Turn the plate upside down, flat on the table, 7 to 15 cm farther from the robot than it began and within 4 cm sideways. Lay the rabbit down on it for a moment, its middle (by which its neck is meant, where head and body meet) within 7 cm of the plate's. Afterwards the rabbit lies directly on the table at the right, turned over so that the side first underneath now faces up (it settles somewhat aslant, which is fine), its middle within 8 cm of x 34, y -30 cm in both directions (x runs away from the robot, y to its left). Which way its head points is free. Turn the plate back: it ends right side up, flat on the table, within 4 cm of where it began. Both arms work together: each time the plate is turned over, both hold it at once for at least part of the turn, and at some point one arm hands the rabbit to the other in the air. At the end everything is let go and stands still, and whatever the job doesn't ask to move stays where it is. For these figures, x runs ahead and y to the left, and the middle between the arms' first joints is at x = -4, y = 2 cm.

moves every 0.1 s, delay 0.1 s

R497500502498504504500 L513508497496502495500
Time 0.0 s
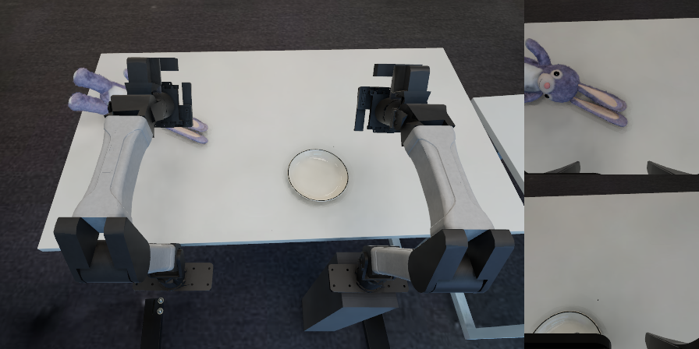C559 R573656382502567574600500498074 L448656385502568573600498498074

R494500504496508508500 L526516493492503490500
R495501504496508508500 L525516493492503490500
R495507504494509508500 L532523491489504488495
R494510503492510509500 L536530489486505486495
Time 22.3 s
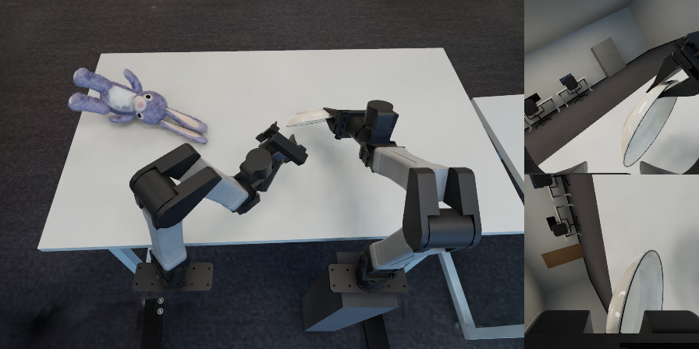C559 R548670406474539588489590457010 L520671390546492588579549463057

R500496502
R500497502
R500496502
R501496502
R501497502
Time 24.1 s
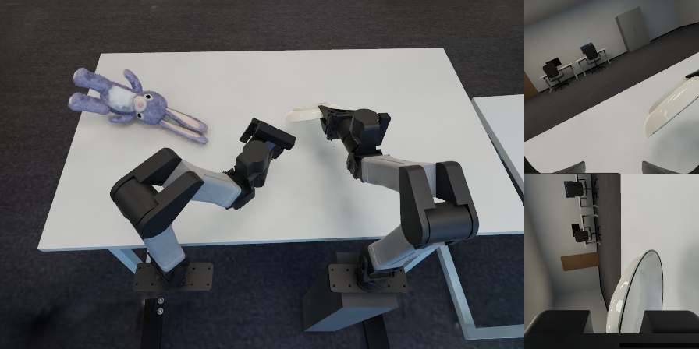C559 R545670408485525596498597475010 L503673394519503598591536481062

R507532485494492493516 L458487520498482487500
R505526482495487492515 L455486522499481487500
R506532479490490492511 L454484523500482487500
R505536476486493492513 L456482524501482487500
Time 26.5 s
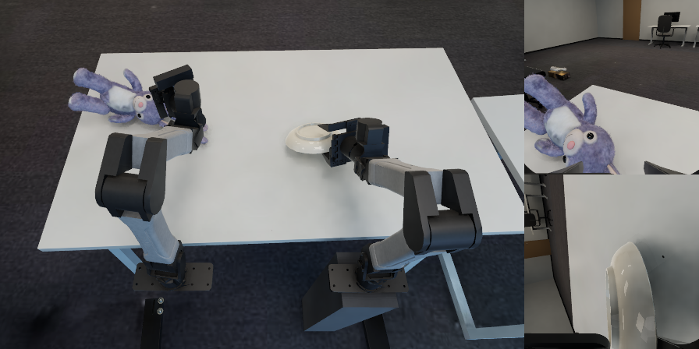C559 R547688395477555580514583447074 L435669420447514583584501554067

R510552480482502494500 L454495524504483494500
R510545483485502494500 L462496517504487495500
R510539483485501494500 L463496517505486495500
R509534482485501494500 L461496519505485494500
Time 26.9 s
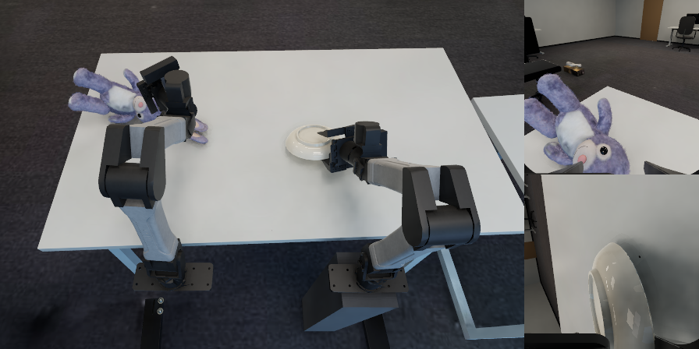C559 R548694392479563575515578439074 L425669425438515577577498563067

R509531483485500494500 L453497523505482494500
R510525484488500495500 L449497521506480494505
R510522482489500495500 L448498521507478494505
R510521481489500495500 L454498518507480495500
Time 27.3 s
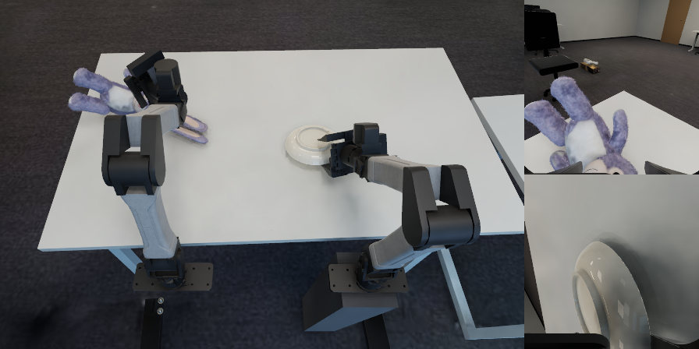C559 R548698389480571568516570431074 L413669430427516566566493575070

R512513477492500495500 L454498517508478495500
R513505475496500496500 L452499516509476495500
R512504479498500496500 L461498513508480496500
R511504472494500496500 L463500509509480497500
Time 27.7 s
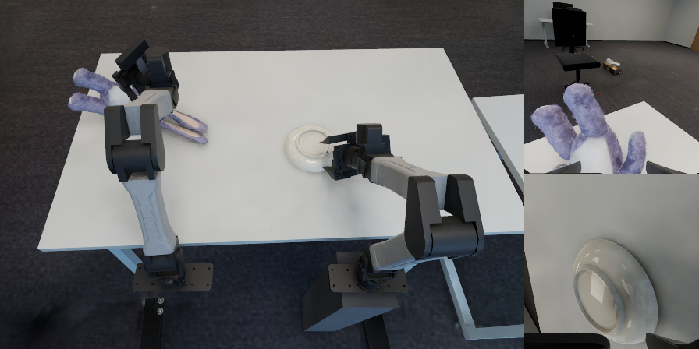C559 R550693386482570569517571432074 L400669436415516550548486587072

R510506463489500496500 L465500508509478498500
R511504468491500497500 L469501508509480498500
R512499479496495491500 L470503505509478498500
R513500483497490485500 L470504502510475499500
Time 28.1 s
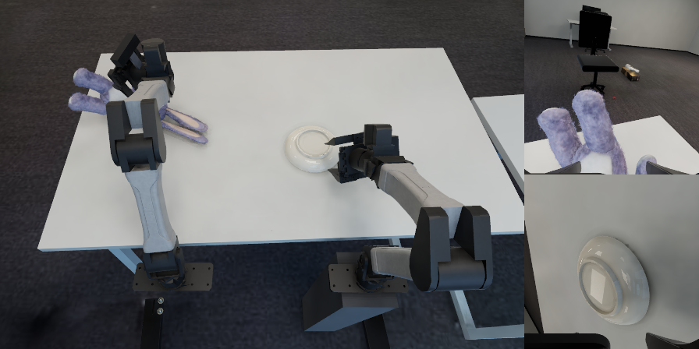C559 R552688378483573566518568429074 L394670439408516535532482593072

R518495484498485479500 L475501502510479500500
R524489486499484476500 L480500500509486500500
R530486487500484475500 L484499498507491500500
R533485488500484475500 L486498499505494500500
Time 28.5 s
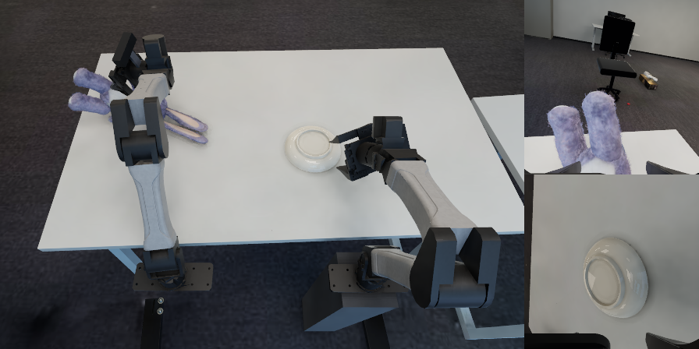C559 R555680375485574566536566434074 L391671439404514523520478595072

R528496489498487480500 L487500500504495500500
R528497490497487481500 L487501500503496500500
R529496488496486481500 L489502500502497500500
R526496490496487483500 L493503500
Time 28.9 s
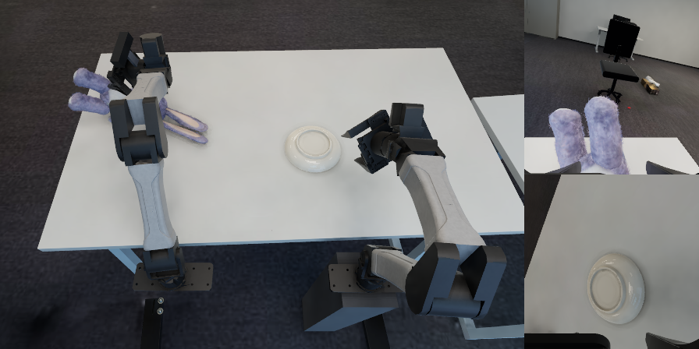C559 R564669373492573568556560443074 L388670439403513520516474595072

R527491492497486482500 L499503501
R528491490496485482500 L502501502
R528494492496486484500 L502499502
R529494494496485483500 L502499501
